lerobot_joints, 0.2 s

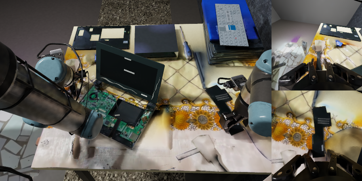R joints 72 -87 143 -146 -90 -215, 364 -279 11, -1 0 -100, 29 -96 -1, 67. L joints 68 -65 137 -191 -69 147, 560 322 23, 55 16 -82, 28 -96 0, 42. Camera 1 4 716, 59 7 -81, 4 -100 -6
{"right_j1.pos": 71.6, "right_j2.pos": -87.0, "right_j3.pos": 143.0, "right_j4.pos": -145.7, "right_j5.pos": -90.0, "right_j6.pos": -215.4, "right_grip.pos": 77, "left_j1.pos": 68.3, "left_j2.pos": -64.8, "left_j3.pos": 136.6, "left_j4.pos": -190.5, "left_j5.pos": -68.9, "left_j6.pos": 147.4, "left_grip.pos": 48}

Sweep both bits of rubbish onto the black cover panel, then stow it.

{"right_j1.pos": 71.6, "right_j2.pos": -87.0, "right_j3.pos": 143.2, "right_j4.pos": -145.9, "right_j5.pos": -90.0, "right_j6.pos": -215.4, "right_grip.pos": 31, "left_j1.pos": 68.3, "left_j2.pos": -64.8, "left_j3.pos": 136.6, "left_j4.pos": -190.5, "left_j5.pos": -68.9, "left_j6.pos": 147.4, "left_grip.pos": 2}
